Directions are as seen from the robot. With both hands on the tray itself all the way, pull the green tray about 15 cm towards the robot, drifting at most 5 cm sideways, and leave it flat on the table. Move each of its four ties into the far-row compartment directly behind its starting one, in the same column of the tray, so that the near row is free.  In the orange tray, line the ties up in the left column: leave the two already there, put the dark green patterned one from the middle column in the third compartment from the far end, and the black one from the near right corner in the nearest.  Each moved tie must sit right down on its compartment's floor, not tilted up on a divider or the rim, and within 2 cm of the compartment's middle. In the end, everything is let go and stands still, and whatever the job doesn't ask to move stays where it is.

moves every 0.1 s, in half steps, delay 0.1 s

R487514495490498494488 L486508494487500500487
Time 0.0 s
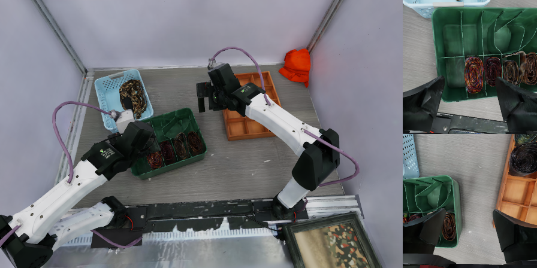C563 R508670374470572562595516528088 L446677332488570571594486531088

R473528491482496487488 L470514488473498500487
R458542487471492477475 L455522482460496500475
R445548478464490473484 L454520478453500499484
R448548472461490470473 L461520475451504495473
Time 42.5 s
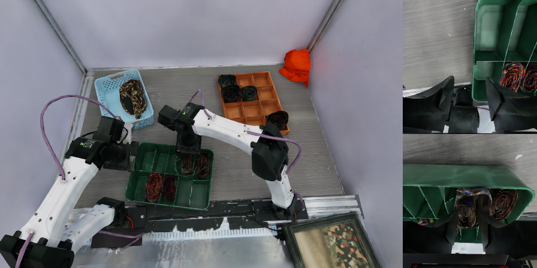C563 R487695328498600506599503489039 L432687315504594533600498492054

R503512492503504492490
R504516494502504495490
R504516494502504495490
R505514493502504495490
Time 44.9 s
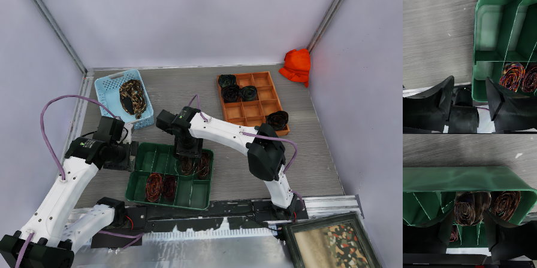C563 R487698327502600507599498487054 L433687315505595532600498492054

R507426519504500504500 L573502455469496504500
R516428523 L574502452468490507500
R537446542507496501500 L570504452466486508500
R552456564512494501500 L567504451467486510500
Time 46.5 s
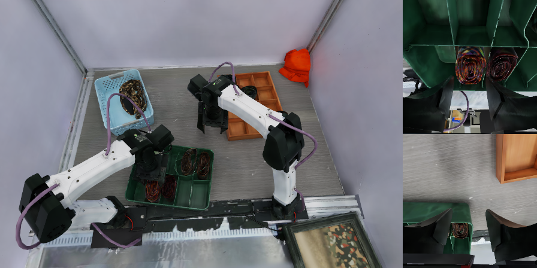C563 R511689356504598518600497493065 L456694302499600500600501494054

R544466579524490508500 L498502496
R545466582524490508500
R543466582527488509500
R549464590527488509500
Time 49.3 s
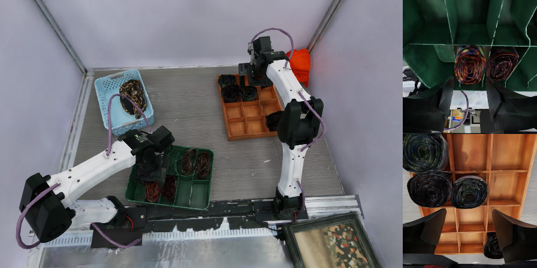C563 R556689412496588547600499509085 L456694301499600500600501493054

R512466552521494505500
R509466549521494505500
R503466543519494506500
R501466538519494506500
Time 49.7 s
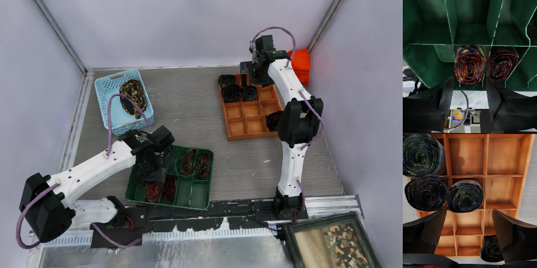C563 R557689413496587548600499510085 L456694301499600500600501493054

R501464538519496506500
R502466535519496506500
R502466535519496506500
R503468532516496505500
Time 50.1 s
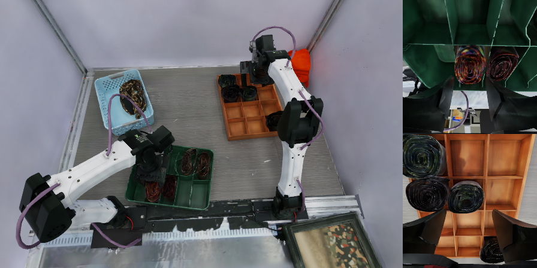C563 R557689415495586550599500511085 L456694301499600500600501493054

R501472524513498505500
R498480514508498503500
R497496504
R498500496
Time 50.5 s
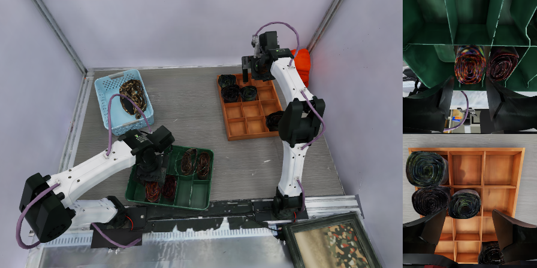C563 R557685419493583555599501512085 L456694301499600500600501493054

R498502496
R498502496
R500502496
R500502496
R500502496
R500502496
R500502496
hold
R500502496
R498502496
R498502496
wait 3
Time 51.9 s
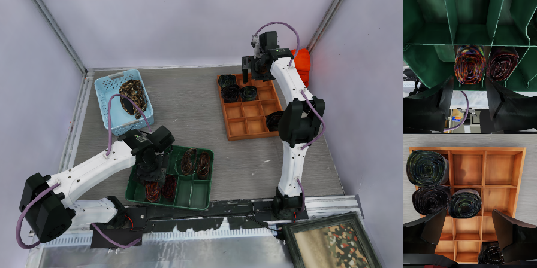C563 R557685418492583555599501512086 L456694301499600500600501493054

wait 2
L504506500501502502500
L507510501
L507510501
L507514501
L506516504
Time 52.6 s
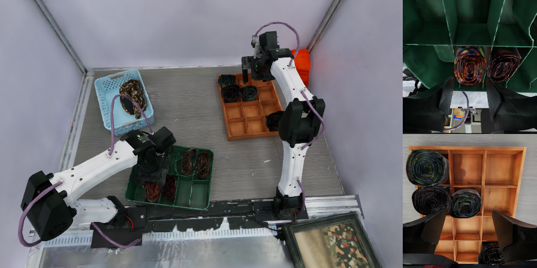C563 R557685418492583555599501512086 L456695301498600498600502492054

L506516504
L507514505
L510512506
L508508507
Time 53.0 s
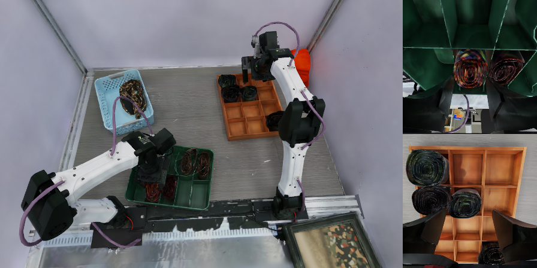C563 R557685418492583555599501512086 L455697300497600498600502492054

L508506507
L507504505
L506502504
L506502504
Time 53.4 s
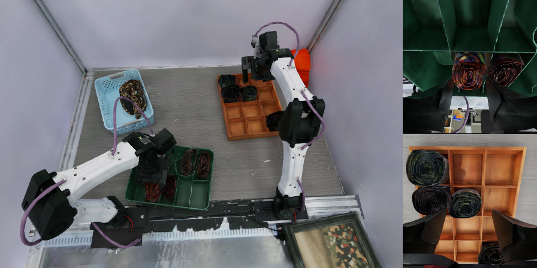C563 R557685418492583555599501512086 L456698301498600498600502492054

L506500504
L504500503
hold
hold
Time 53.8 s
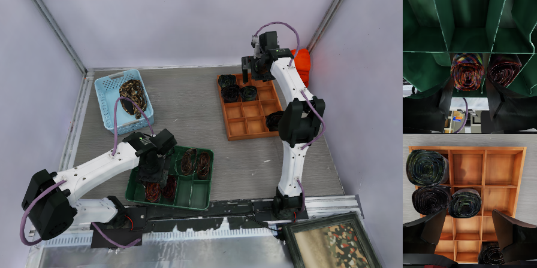C563 R557685418492583555599501512086 L456698301499600499600501492054

hold
L498500501500502500487
L498500501500502500487
L498500501500502500489
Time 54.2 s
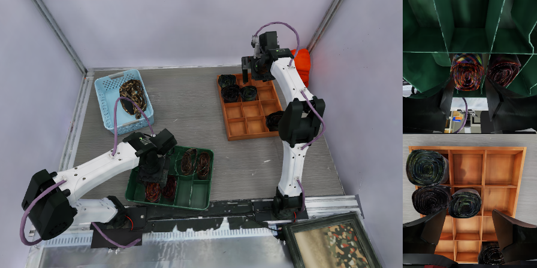C563 R557685418492583555599501512086 L457698301499600499600501493048

hold
hold
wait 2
L500506500
L500512500
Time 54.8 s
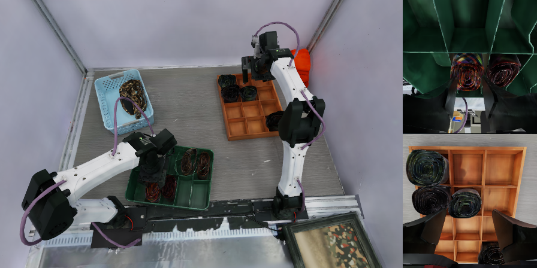C563 R557685418492583555599501512086 L457698301499600499600501492042

L500514500
L500516500
L500514500
L500514500
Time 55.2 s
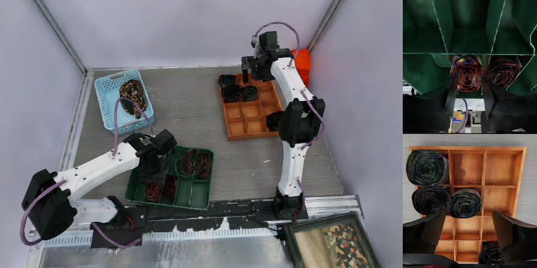C563 R557685418492583555599501512086 L456699301499600499600501492042

L500514500
L500514500
L500514500500500500483
L500514500500500500483
L501512502500500500486
L501510502500500500488
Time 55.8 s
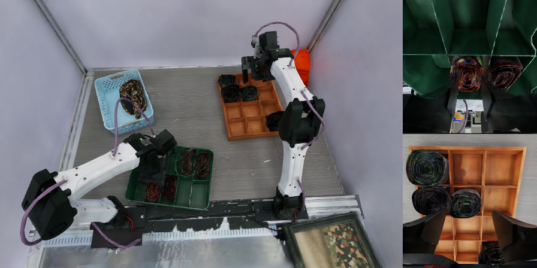C563 R557685418492583555599501512086 L456699301499600499600501492038

L501508502500500500488
L500508500500500500488
L498492496
L496478493
L496458491
L496440491
L496408493
L496382491
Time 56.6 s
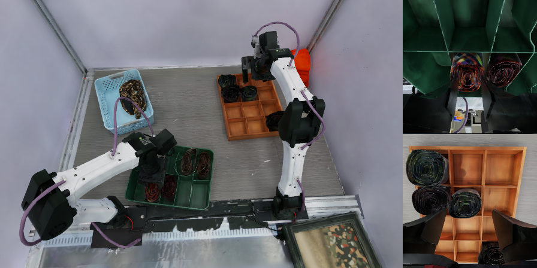C563 R557685418492583555599501512086 L456697301499600499600501492038

L494372492
L488374490
L488404512498500496490
L491432536497498490490
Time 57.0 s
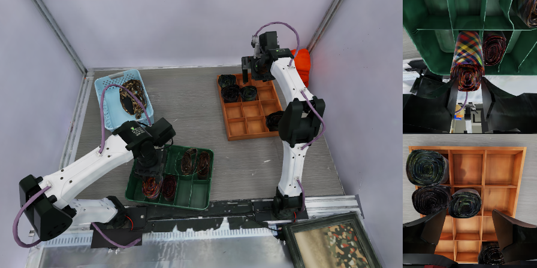C563 R557685418492583555599501512086 L458681302501600501600500491038

L491462558494500487490
L498478572492502484490
L508480574495506480490
L513482572497508477490
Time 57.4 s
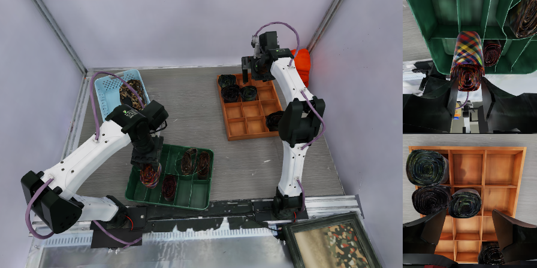C563 R557685418492583555599501512086 L456677312503600499600496495038

L517482565501508475490
L517482556502506477490
L519480547503506479490
L517480539504504480490
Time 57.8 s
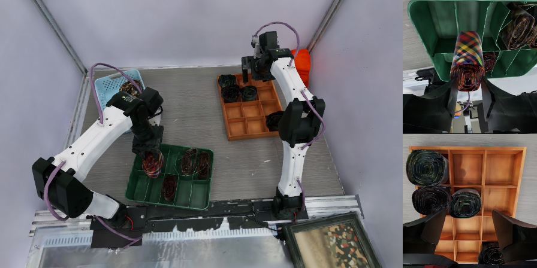C563 R557685418492583555599501512086 L456678321510599496599489494038

L516478528503504483490
L512484521502502486490
L513488518503502487490
L512492519504502489490
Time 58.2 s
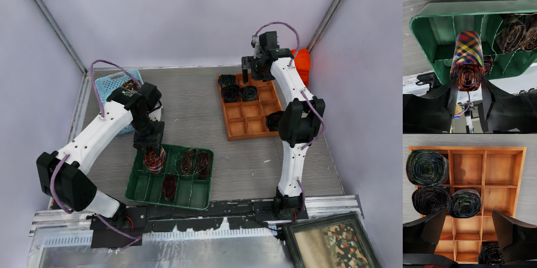C563 R557685418492583555599501512086 L457678325514599496599485493038

L512494519504500489490
L509496518502500490490
L510496515502500490490
L509492509502500490490
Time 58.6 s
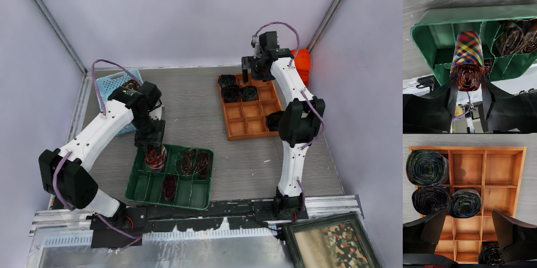C563 R557685418492583555599501512086 L457679327516599496598484492038

L509490505501500493490
L508488503501498493490
L507488501499498494490
L507488501499498494490
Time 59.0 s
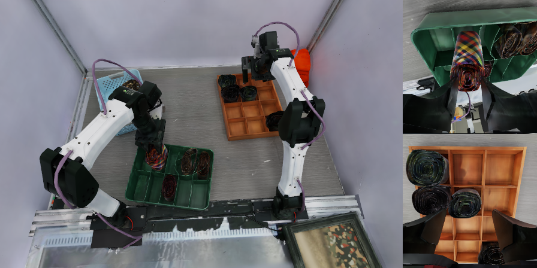C563 R557685418492583555599501512086 L458680328517599497598483492038

L504488500499498494490
L503488501
L503490501
L503492501
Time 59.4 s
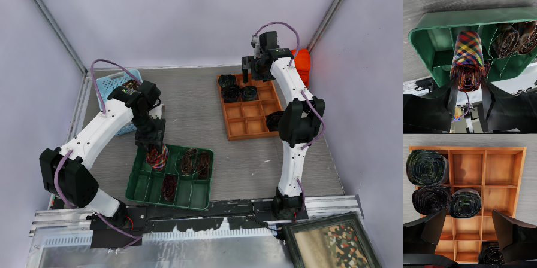C563 R557685418492583555599501512086 L458679328519598497598481493038

L501494497
L498498496
hold
hold
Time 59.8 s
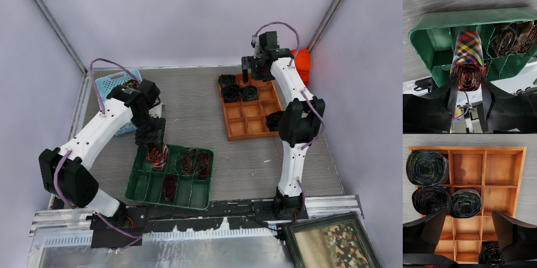C563 R557685418492583555599501512086 L458678328520598497598480493038

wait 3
L499508503
L498516505
L497522504
L497530504
L492532502
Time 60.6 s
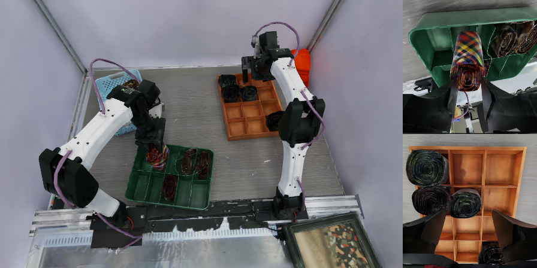C563 R557685418492583555599501512086 L458679328520598497598480493038

L487530504
L481522507
L479518508
L485520505
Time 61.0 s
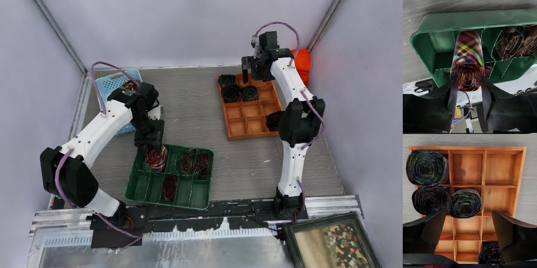C563 R557685418492583555599501512086 L456682329519598496598480494038

L492522502
L496532500504504504490
L500536500505502506490
L506546499505502520490
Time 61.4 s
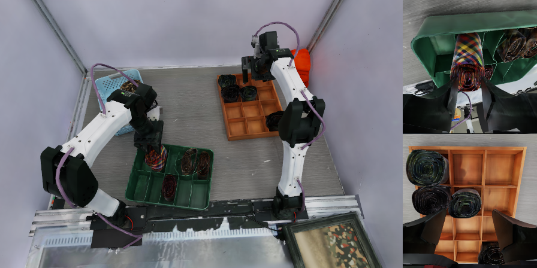C563 R557685418492583555599501512086 L456685329521598495598479494038

L513550500508500530490
L512544501507500532490
L508548503506498530490
L503546505503494525490
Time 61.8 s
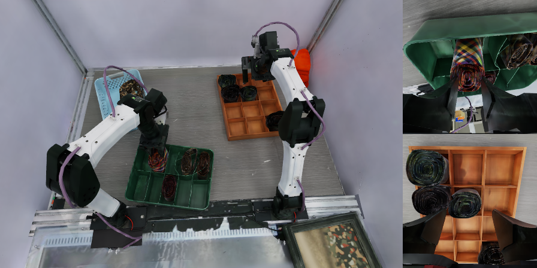C563 R557685418492583555599501512086 L459689328512599497599488490038

L503542505504494522490
L504538503504494521490
L501532502504496516490
L498532501504496512490
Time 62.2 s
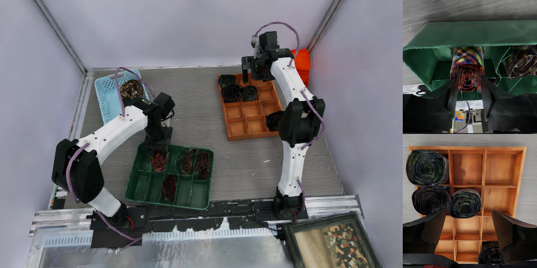C563 R557685418492583555599501512086 L460693328503600498600497491038

L496534502503496510490
L496536500502498508490
L496532500502498508490
L496526500501500506490
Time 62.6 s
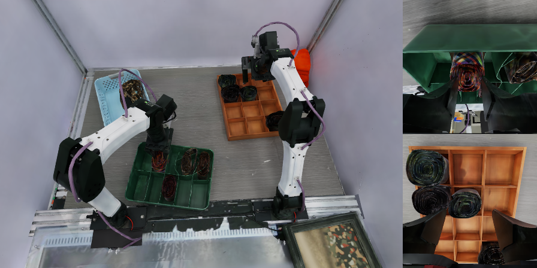C563 R557685418492583555599501512086 L460695328502600499600498492038

L496522500501500506490
L496518500501500506517
L495518498501500506517
L495518498501500506514
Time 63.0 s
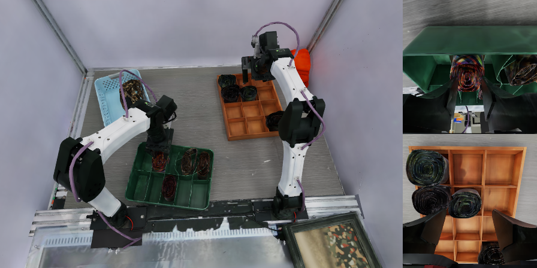C563 R557685418492583555599501512086 L460696329502600499600498492046

L496516497501500506500
L497510499
L498506501
hold
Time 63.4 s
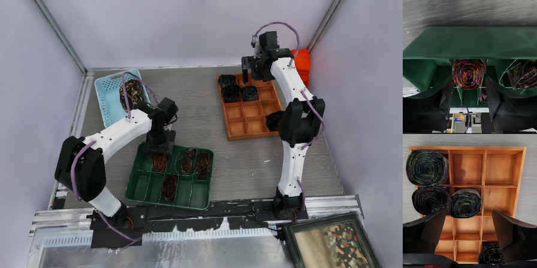C563 R557685418492583555599501512086 L460698328500600499600500491053

hold
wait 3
L500480500
L500462500
L502440490
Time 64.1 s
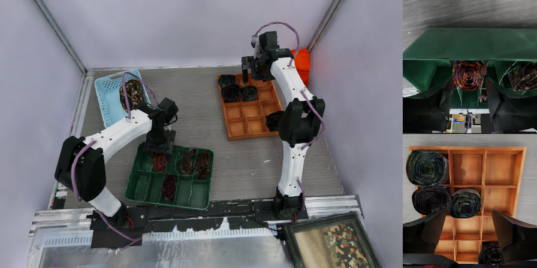C563 R557685418492583555599501512086 L460698328499600499600501492053

L507420483
L512432452500500500494
L515444423500500500494
L510460430500498500495
